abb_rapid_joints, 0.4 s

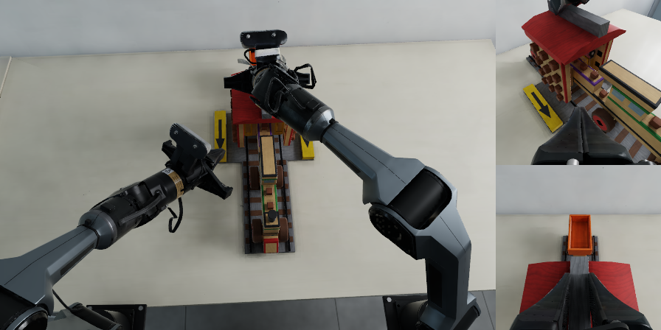R joints 41 123 -111 -33 53 53, 482 -13 205, 71 2 -70, 2 -100 0, 20. L joints -26 85 -34 46 -19 -39, 321 86 158, 65 -57 -51, -66 -75 0, 0. Camera -25 34 827, 43 -1 -90, -3 -100 0
T_ROB_R: MoveAbsJ [41.2,122.5,-111.1,-33.2,52.6,53.3], vmax, fine, tool0;
T_ROB_R: g_MoveTo 19.9;
T_ROB_L: MoveAbsJ [-25.6,84.9,-33.9,46.3,-19.0,-38.6], vmax, fine, tool0;
T_ROB_L: g_MoveTo 0.0;

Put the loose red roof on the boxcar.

T_ROB_R: MoveAbsJ [41.1,122.6,-109.5,-34.0,51.2,54.6], vmax, fine, tool0;
T_ROB_R: g_MoveTo 0.0;
